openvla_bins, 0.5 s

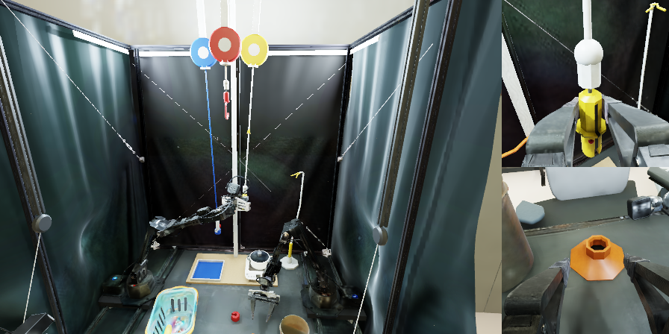R 41 680 1081, -22 47 -85, -97 -7 21, 57. L -32 159 1262, 48 -26 84, 88 17 -45, 20. Camera 1026, 1 -96 -28

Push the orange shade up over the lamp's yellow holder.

114 150 106 126 130 127 245 128 128 128 128 128 128 0
